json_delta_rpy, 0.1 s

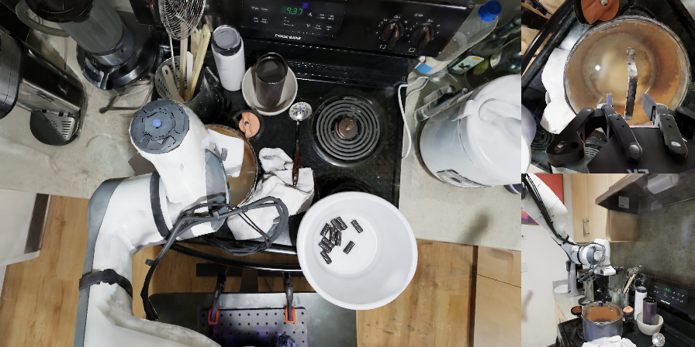R 537 75 179, -2 -1 -100, 82 57 -2, 45. Camera 446 -33 861, 11 -1 -99, -3 -100 1

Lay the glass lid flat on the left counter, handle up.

{"arm": {"position": {"x": 0.0, "y": 0.1, "z": -0.3}, "rotation": {"roll": 0.1, "pitch": 0.1, "yaw": -0.1}}}
